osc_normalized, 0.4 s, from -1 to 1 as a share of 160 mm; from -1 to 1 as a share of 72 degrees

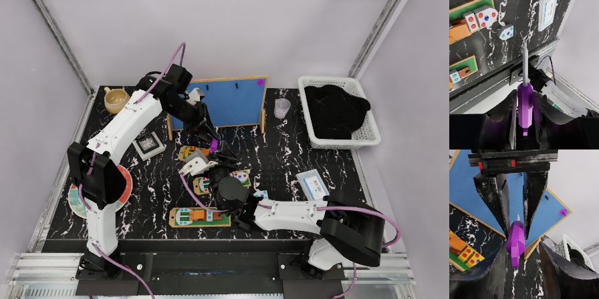R 293 -18 244, 96 26 8, 14 -72 68, 35. L 331 -4 239, -2 -70 -71, 16 -70 69, 17. Camera -124 -21 889, 54 -2 -84, 0 -100 2

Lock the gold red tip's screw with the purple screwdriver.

[0.002, 0.001, 0.001, 0.000, 0.000, 0.000, 0.17, 0.000, 0.000, 0.000, 0.000, 0.000, 0.000, 0.95]
